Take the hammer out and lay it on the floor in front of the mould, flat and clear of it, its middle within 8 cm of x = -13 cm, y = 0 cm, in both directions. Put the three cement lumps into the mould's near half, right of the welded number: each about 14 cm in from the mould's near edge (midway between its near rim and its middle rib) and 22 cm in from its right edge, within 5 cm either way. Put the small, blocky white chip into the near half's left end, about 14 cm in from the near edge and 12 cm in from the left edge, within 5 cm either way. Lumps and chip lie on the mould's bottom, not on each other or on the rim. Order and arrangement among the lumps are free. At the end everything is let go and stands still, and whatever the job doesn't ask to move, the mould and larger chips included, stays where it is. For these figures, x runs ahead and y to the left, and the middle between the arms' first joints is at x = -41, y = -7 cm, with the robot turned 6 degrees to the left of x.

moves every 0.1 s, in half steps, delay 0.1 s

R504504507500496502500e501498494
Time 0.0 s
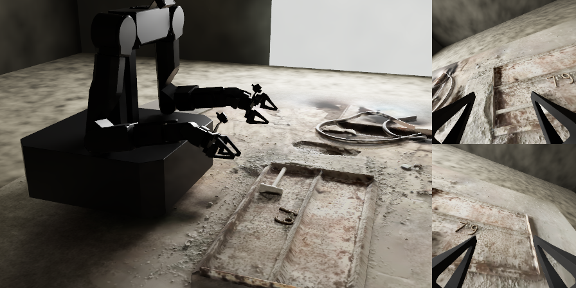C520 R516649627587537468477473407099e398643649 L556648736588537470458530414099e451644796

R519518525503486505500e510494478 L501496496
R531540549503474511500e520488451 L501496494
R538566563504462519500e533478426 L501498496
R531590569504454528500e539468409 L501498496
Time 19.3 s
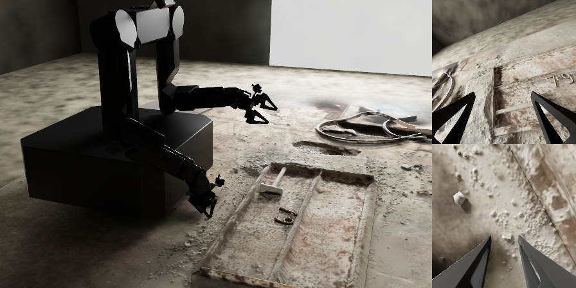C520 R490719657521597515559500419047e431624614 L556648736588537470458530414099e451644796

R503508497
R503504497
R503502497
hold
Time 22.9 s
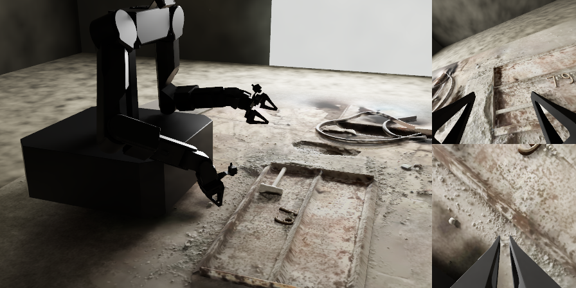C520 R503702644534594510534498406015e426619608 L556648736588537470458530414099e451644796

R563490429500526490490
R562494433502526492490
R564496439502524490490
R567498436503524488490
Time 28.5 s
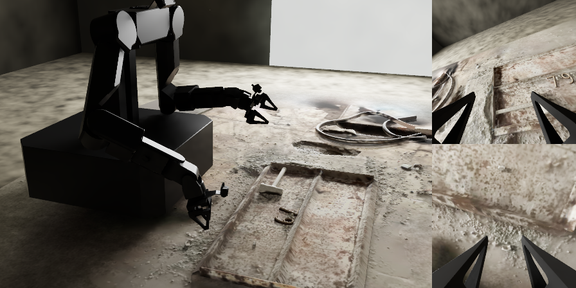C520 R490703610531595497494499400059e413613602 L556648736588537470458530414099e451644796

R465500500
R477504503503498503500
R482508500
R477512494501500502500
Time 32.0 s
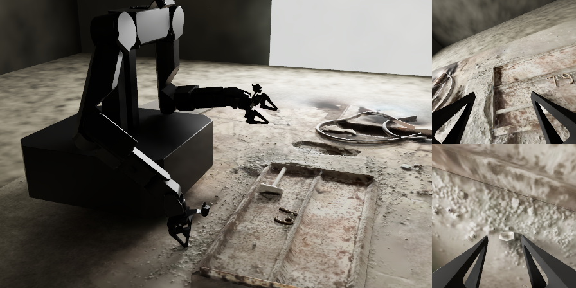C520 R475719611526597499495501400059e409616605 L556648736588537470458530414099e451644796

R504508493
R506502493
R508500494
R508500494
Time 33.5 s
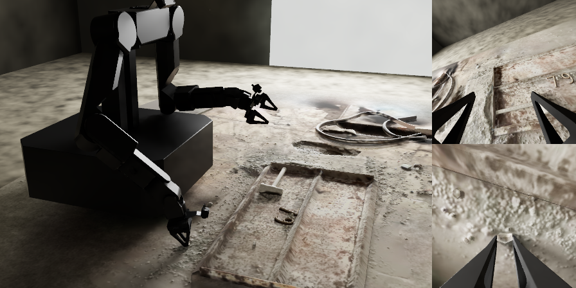C520 R474721611525597499495500400026e410617605 L556648736588537470458530414099e451644796

R505494495499500498474
R503494495498500500474
R503494497
R505494497
R503496495
R503496495
R503494497
R505494497
R503496495
R501496494
R503494497
R505494497
R503496495
R501496494
R503496495
R503494497
R503496497
R503496495
R503496495
R505494497
R505494497
R505494497
R503496495
R503496495
R503494497
R505494497
R503494495
R503474495
R505450495
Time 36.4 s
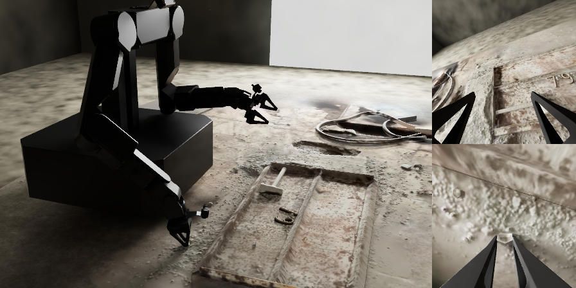C520 R474721611525597499495500400026e409617605 L556648736588537470458530414099e451644796

R523420497500500492490
R531404491499504487490
R553420492499506487490
R571440497501504488490
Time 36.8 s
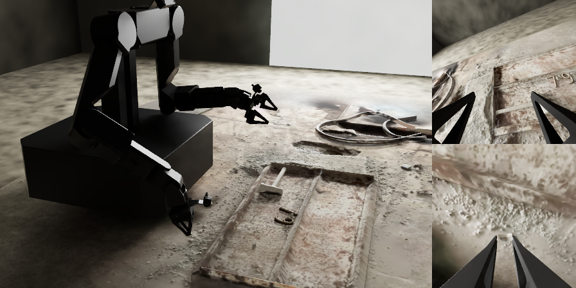C520 R477710610526596497494499400026e407613602 L556648736588537470458530414099e451644796

R578454494501504488490
R589464491499506487490
R588476486498506489490
R585484488498506489490
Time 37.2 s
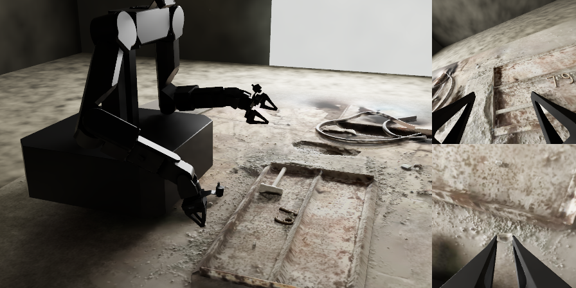C520 R491702610532595496491499400026e411612602 L556648736588537470458530414099e451644796

R581492481498508491490
R579498478498508491490
R581502479498508491490
R579508478496508491490
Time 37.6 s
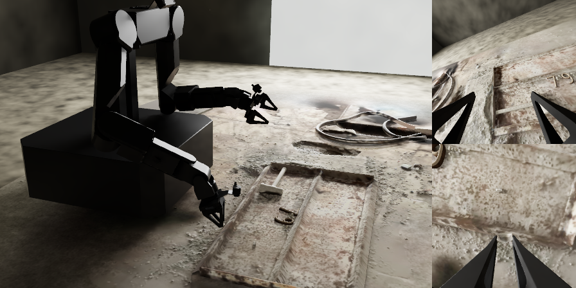C520 R505702609537593495487500401026e422616605 L556648736588537470458530414099e451644796

R576516477496508493490
R567520479497506495490
R554528480497506495490
R538532478497506495490
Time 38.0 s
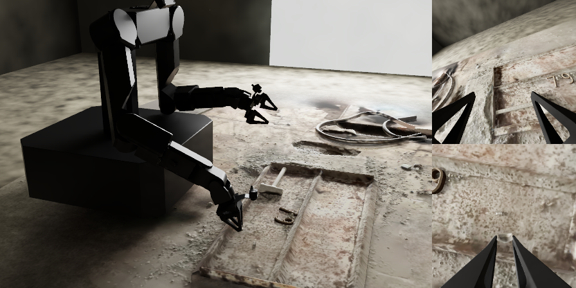C520 R518704607542591494484501401026e433618610 L556648736588537470458530414099e451644796

R523536481496506499490
R511522482496506501490
R510514486
R511512488
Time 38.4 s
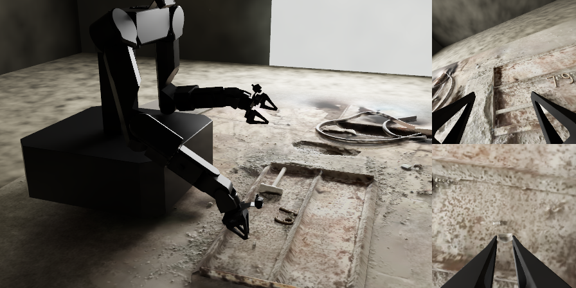C520 R524711606544590492481500402026e442620615 L556648736588537470458530414099e451644796

R511516490
R510510492
R507508489
R507506487
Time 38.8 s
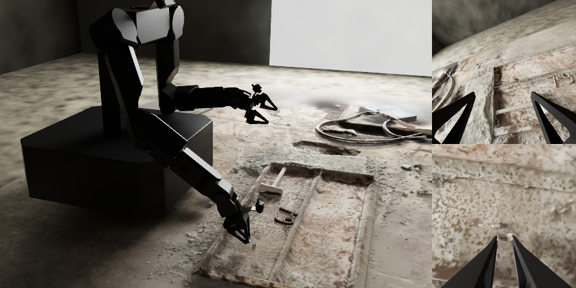C520 R524715606544589491480500402026e446620618 L556648736588537470458530414099e451644796

R506502491
R506502493
R508502494
R508502494
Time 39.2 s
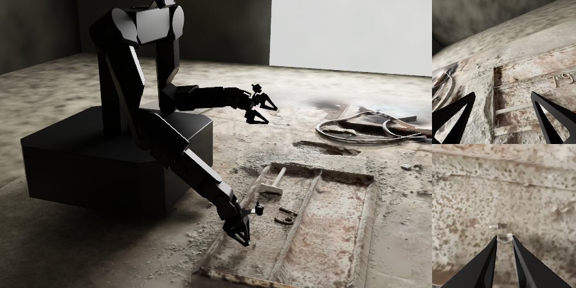C520 R524717605544589491480500402026e448621619 L556648736588537470458530414099e451644796

R508498494
R510494494
R510492492
R512492495
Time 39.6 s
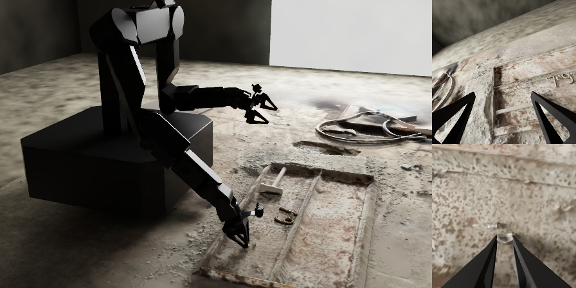C520 R524719605543590491480500402026e449621620 L556648736588537470458530414099e451644796

R512490495
R509490496
R509490496
R509492496
R508492494
R508492494
R509490496
R510490494
R509492496
R510492494
R509490496
R509490496
R511490497
R508492494
R510492494
R509490496
R509490496
R509490496
R508492494
R508492494
R508492494
R509492496
R509492496499498498515
R509492496499498498515
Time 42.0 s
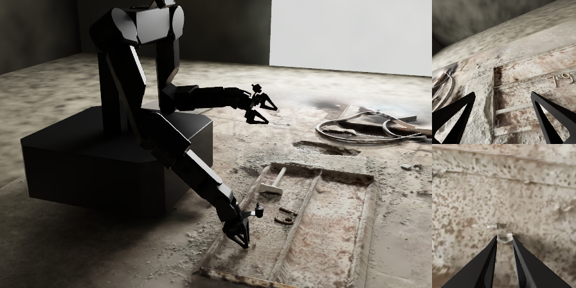C520 R524719605543590491480500402026e449621620 L556648736588537470458530414099e451644796

R509490496499500498514
R507492496
R507492496
R506494493
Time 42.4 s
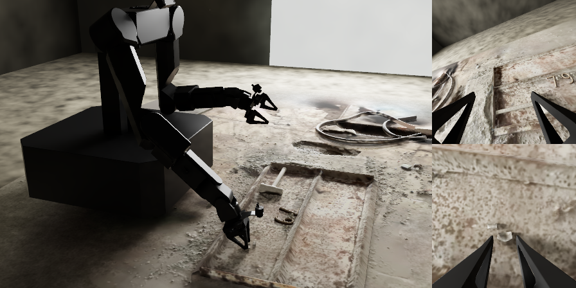C520 R524719605544590491480499402040e449620619 L556648736588537470458530414099e451644796

R506494493
R507468498
R508444502
R507430522501482494500
R493438529500472498500
R483450543498464500511
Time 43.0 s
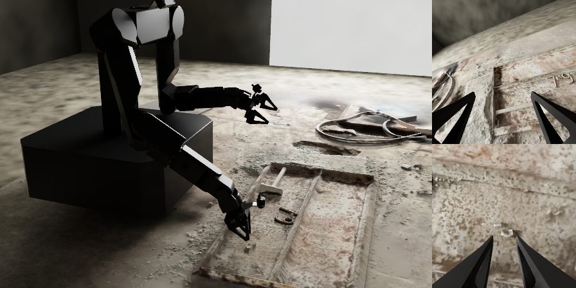C520 R525710607543590492485499401040e443619615 L556648736588537470458530414099e451644796

R480460557498460501511
R475472568497460503507
R474478566498460501500
R471482567498460501500
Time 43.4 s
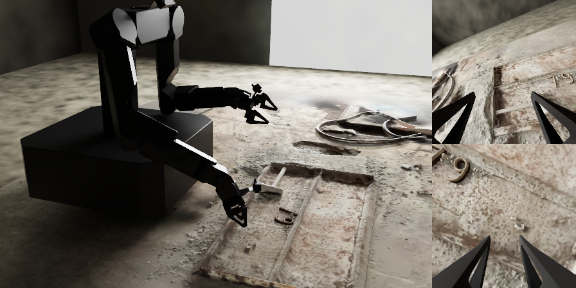C520 R521703617542591502512497401050e437616609 L556648736588537470458530414099e451644796

R467486560497462505500
R466490562497460505500
R470490563497460503500
R473490561497462503500
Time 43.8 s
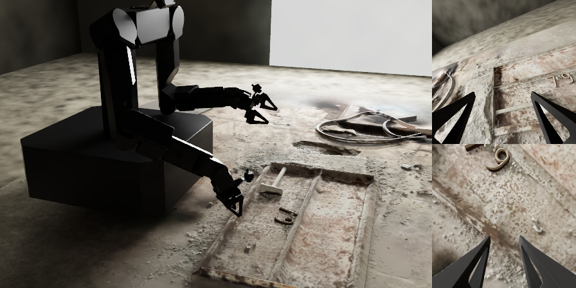C520 R516701631537592511539496408050e435615607 L556648736588537470458530414099e451644796

R476488558496462501500
R480486557496462501500
R482484555496462501500
R482486555496462501500
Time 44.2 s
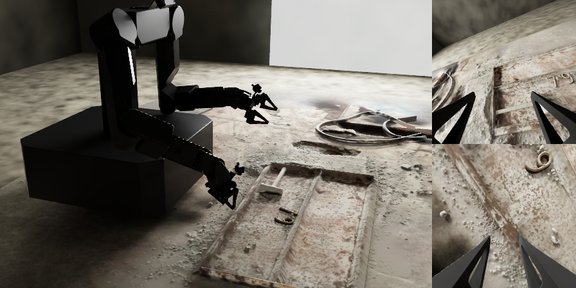C520 R510702642530594518560496420050e436614607 L556648736588537470458530414099e451644796

R481490559498462501500
R481494563498462501500
R482494566498462501500
R486494575500460502500
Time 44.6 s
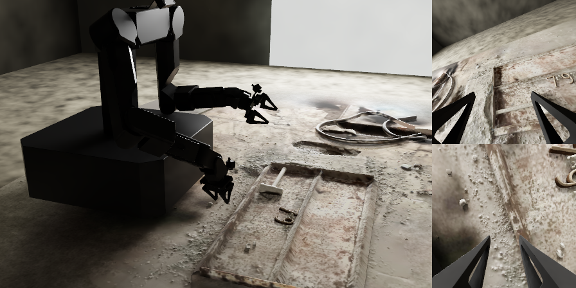C520 R503702653521595522580496441050e440613607 L556648736588537470458530414099e451644796

R486496573500460502500
R486500567498462501500
R484504564498462501500
R482508564500464502500
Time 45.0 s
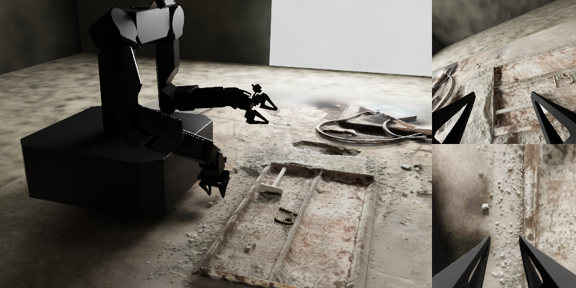C520 R499703666511596525594498465050e446614611 L556648736588537470458530414099e451644796

R489508555498468500500
R495506536498478500500
R498508526500484500500
R501512515498488500500
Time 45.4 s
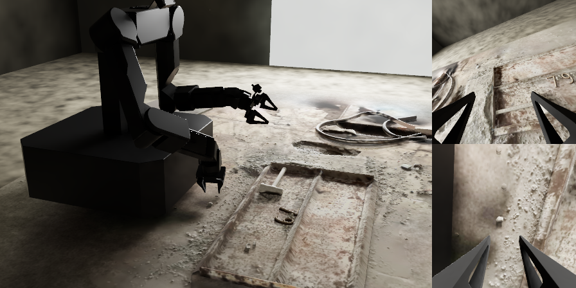C520 R495705677505596527599499485050e451616616 L556648736588537470458530414099e451644796

R499514512496490501500
R502510511498492501500
R504508507
R508510500
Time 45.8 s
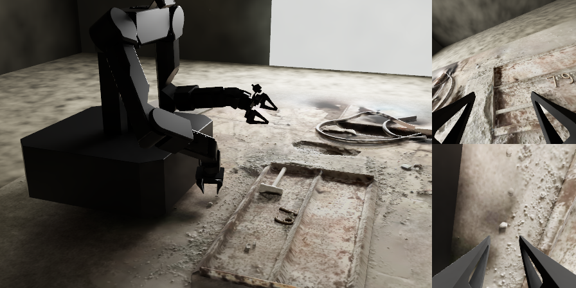C520 R494708680501596526600501491050e454617619 L556648736588537470458530414099e451644796

R506512499
R504514501
R501514504
R500510502
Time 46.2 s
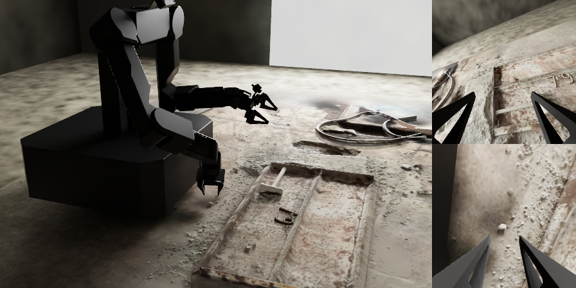C520 R494710681502597526600500492050e455617620 L556648736588537470458530414099e451644796

R498506500
R498504501
R496504501
R496504501
R496504501
R496504501
R496502501
R495502503
R495502503
R495502503
R495502503
R497502503
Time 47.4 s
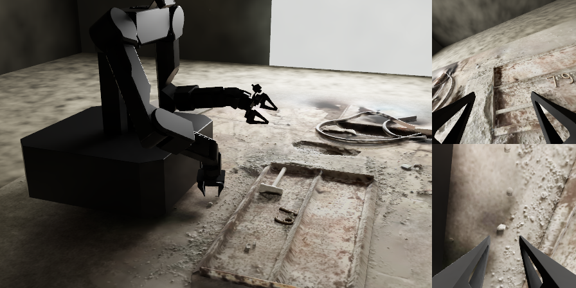C520 R494710681502597526600500492050e455618621 L556648736588537470458530414099e451644796

hold
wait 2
R497510505
R494522507
R490530506
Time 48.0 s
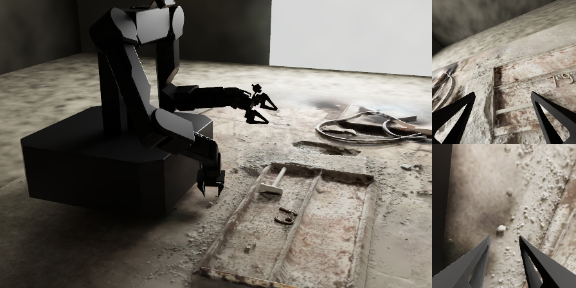C520 R494711681502597526600500492050e455618622 L556648736588537470458530414099e451644796

R491528502
R497520495
R501516496
R501518496
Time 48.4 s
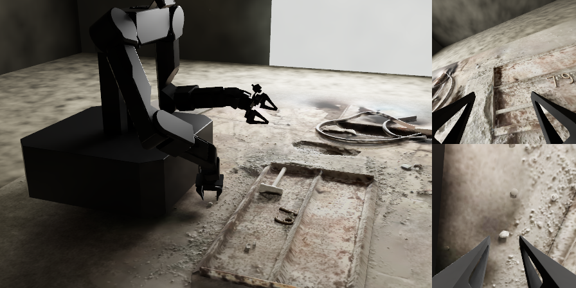C520 R493716682502597526600500492050e456620624 L556648736588537470458530414099e451644796

R499518498
R497514497
R497512497
R499510498
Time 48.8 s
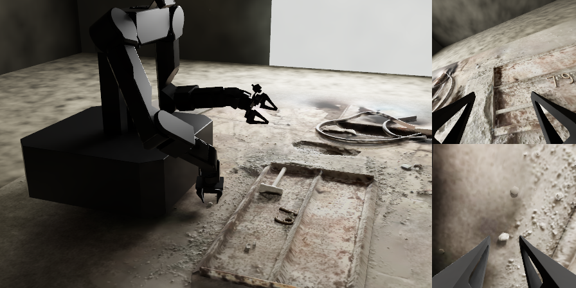C520 R493718682502597526600500492050e456621626 L556648736588537470458530414099e451644796

R499508498
R499508498
R500504498
hold
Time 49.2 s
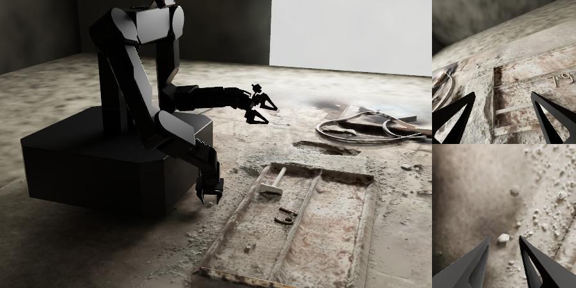C520 R493720682502597526600500492050e457621626 L556648736588537470458530414099e451644796

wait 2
R498504500
R496506499
R496504499
R496502499
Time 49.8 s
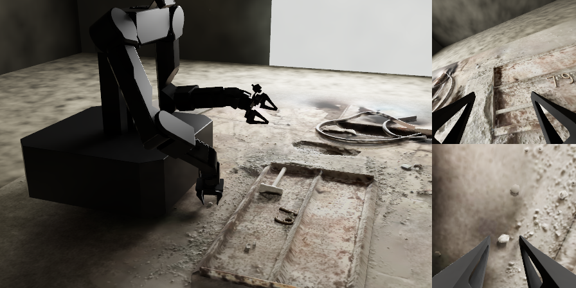C520 R493720682502597526600500492050e457621627 L556648736588537470458530414099e451644796

hold
hold
R498500500500500500460
R500500500500500500460
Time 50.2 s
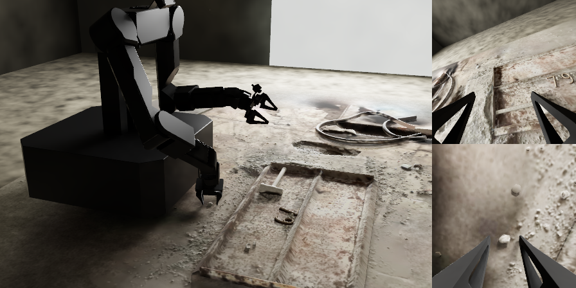C520 R493720682502597526600500492044e457621627 L556648736588537470458530414099e451644796

R498500500500498500463
R500500500500500500481
R500500498500500500482
R498500500500500500482
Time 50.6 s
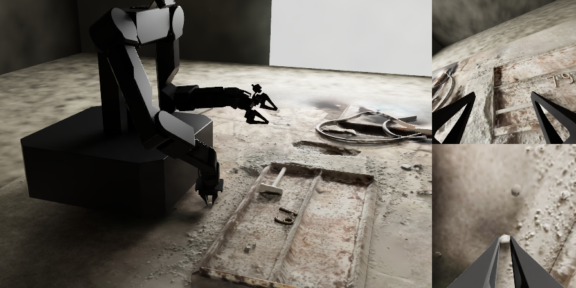C520 R493720682502597526600500492019e456621626 L556648736588537470458530414099e451644796

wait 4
R500476498
R501452496
R510434492505512497490
R524428477506526493490
R534434463506534491490
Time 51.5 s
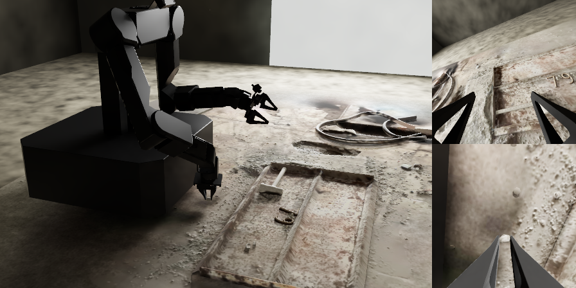C520 R493713681502597525599501487018e453620622 L556648736588537470458530414099e451644796

R528446460506536493490
R526460453505538495490
R531468448506538493490
R536474439505538495490
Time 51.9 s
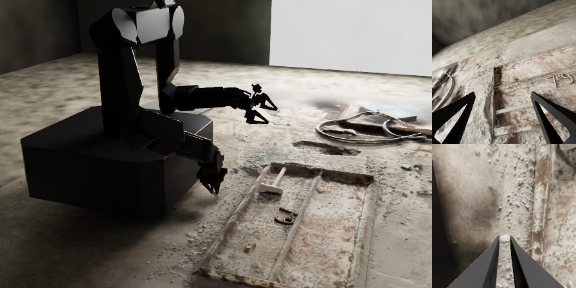C520 R499704673514596525592497461018e446618615 L556648736588537470458530414099e451644796

R536480437505538495490
R538484435503538495490
R535490434503538497490
R535494432503540497490
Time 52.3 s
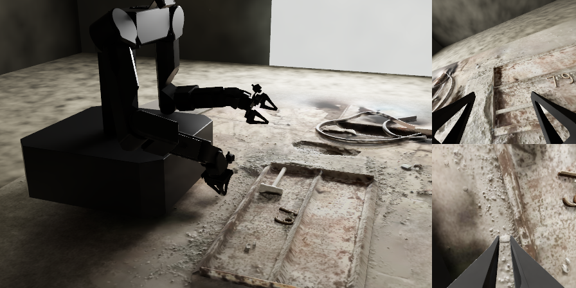C520 R506701663524594524579496439018e441617611 L556648736588537470458530414099e451644796

R533498426503542497490
R533502422503540497490
R533504424503540497490
R535504424503542497490
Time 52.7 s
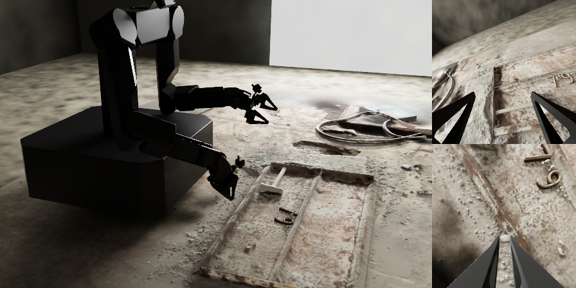C520 R513700652532593519560496420018e438617610 L556648736588537470458530414099e451644796

R534506430503540497490
R535510432503540497490
R536512435505540497490
R538514443507540496490
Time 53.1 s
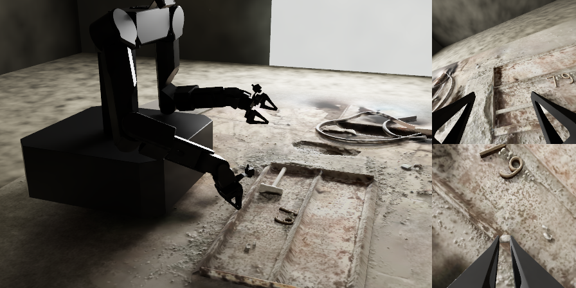C520 R519702637539592510535495407018e437618611 L556648736588537470458530414099e451644796

R537516441505540495490
R534520438503540497490
R535524441505540497490
R525514463505524497490
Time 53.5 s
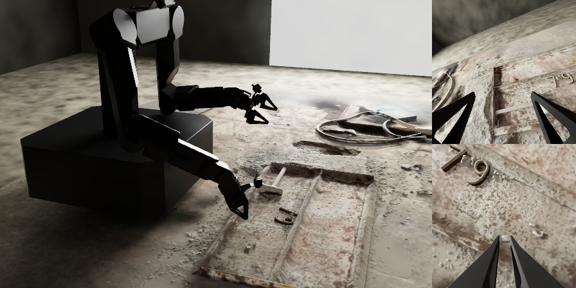C520 R524706627543590502509498400018e439621614 L556648736588537470458530414099e451644796

R525512467501522496490
R527512463501524494490
R525510475503518497490
R519510482502510499490
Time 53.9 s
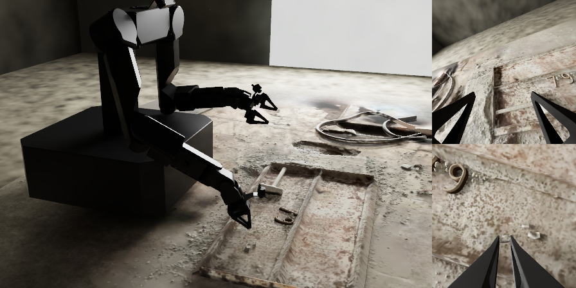C520 R527711622544590497495499400018e443623618 L556648736588537470458530414099e451644796

R518510484
R518510484
R515506487
R515504489
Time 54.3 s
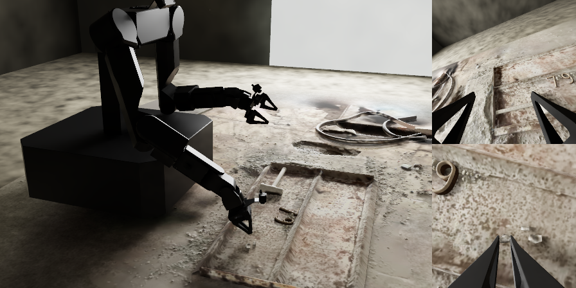C520 R528715620544590496492499400018e446623621 L556648736588537470458530414099e451644796

R514504491
R514500493
R514498495
R516498494
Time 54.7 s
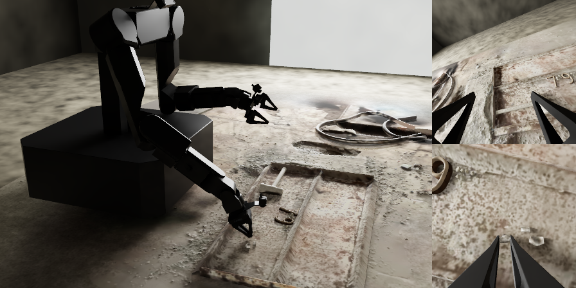C520 R528717619544590496491500400018e448623622 L556648736588537470458530414099e451644796

R515498496
R517496496
R515492496
R514492495
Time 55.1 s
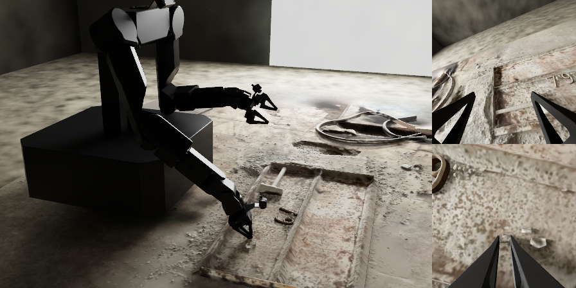C520 R528719619544590497491500400018e449623623 L556648736588537470458530414099e451644796

R515490497
R513492497
R513492497
R515490497
R515490497
R513492497
R515490497499500498515
R513492497499500498515
R513490497499500498514
